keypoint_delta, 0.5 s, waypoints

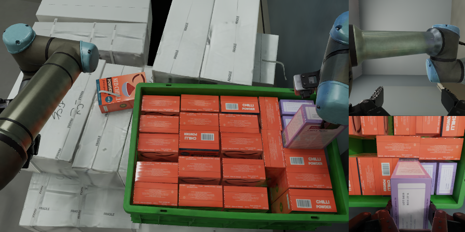R 382 713 403, 21 98 0, 4 0 100, 54. L -378 719 279, -1 0 -100, 0 100 0, 88. Camera 1061, 0 87 49, 100 0 0

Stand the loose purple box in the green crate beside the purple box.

R500582502502500539499501459
